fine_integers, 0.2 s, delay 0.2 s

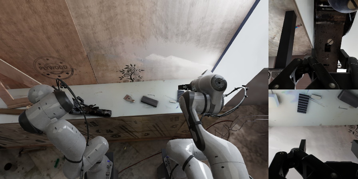R 351 -331 390, 49 2 -87, 2 100 3, 89. L 403 392 79, -13 -68 -72, 98 -18 0, 50. Camera -154 20 1229, 52 -2 -85, -6 -100 -2
35054,-33077,39009,365,26316,384,8876,40301,39212,7859,19525,16212,-7910,4970

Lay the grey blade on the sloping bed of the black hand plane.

35052,-33078,39011,366,26316,385,8880,40416,38464,6329,19116,16160,-8178,934
